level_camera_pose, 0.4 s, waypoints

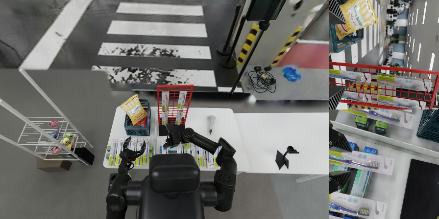R 36 1279 470, -18 98 11, 96 15 24, 36. L -181 1140 496, 32 2 95, 95 -7 -32, 106. Camera 1429, 1 84 54, 100 -1 0
R509820367482598511596515524036 L455785374532502595595493468106

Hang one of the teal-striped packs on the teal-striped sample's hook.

R506831362500600508600500507037
